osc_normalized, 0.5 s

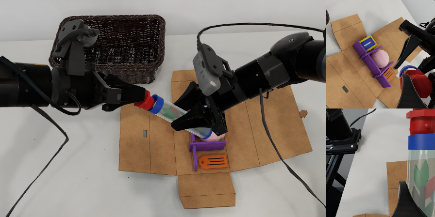R 251 3 174, -19 84 -50, 97 8 -23, 32. L 260 76 247, 27 -77 -58, -55 -61 56, 22. Camera 6 11 625, 50 4 -86, -1 -100 -5

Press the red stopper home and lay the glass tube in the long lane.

[-0.001, -0.001, -0.002, 0.000, 0.000, 0.000, 0.58, -0.012, -0.053, -0.042, 0.009, 0.025, -0.002, 0.79]
